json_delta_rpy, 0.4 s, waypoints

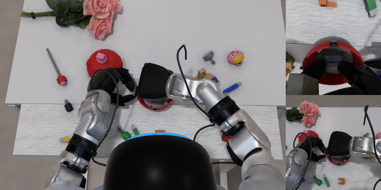R 303 12 48, 18 -6 -98, 2 100 -5, 20, tips -9 63 126, -12 90 123, -48 36 55. L 310 76 37, -8 -71 -70, 100 -4 -7, 10, tips 16 76 121, 16 92 126, 51 47 52. Camera -1 2 845, 35 5 -93, -1 -100 -6

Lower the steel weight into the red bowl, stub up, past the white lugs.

{"right": {"position": {"x": -1.6, "y": -0.8, "z": -3.9}, "rotation": {"roll": -0.9, "pitch": 1.4, "yaw": -0.1}, "grip": 0.00, "index": {"index_x": -0.2, "index_y": 0.8, "index_z": 0.2}}, "left": {"position": {"x": -0.6, "y": -0.5, "z": 1.2}, "rotation": {"roll": -0.1, "pitch": 0.0, "yaw": 0.1}, "grip": 0.16, "thumb": {"thumb_x": 0.1, "thumb_y": -0.2, "thumb_z": 0.1}, "index": {"index_x": -0.1, "index_y": -0.4, "index_z": -0.2}}}
